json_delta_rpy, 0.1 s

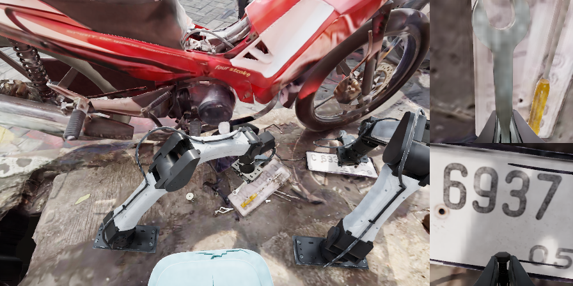R 348 -487 63, 5 1 -100, 1 -100 -1, 10. L 236 -83 94, -17 -11 -98, -67 -71 19, 10. Camera -80 -6 834, 55 7 -83, 7 -100 -4

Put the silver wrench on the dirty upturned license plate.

{"right": {"position": {"x": -0.7, "y": -3.5, "z": -6.8}, "rotation": {"roll": -0.2, "pitch": -0.4, "yaw": -0.7}, "grip": 0.00}, "left": {"position": {"x": 4.1, "y": -5.4, "z": -8.5}, "rotation": {"roll": -1.1, "pitch": 0.2, "yaw": -0.7}, "grip": 0.00}}
